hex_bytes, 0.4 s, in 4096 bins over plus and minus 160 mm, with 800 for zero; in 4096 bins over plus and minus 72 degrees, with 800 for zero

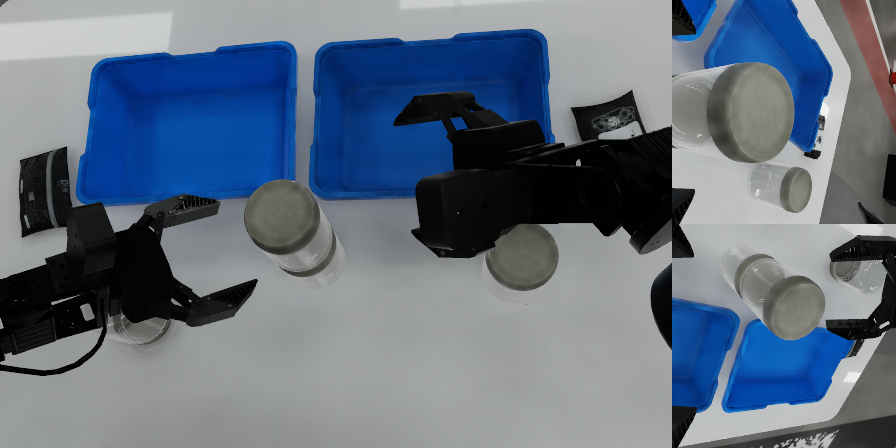R -34 573 232, -68 67 30, -10 -49 87, 100. L -203 656 200, 76 51 39, 46 -1 -89, 100. Camera 841, -15 94 31, 99 16 0

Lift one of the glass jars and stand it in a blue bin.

8057FF8018008008000048068068B0800800800000
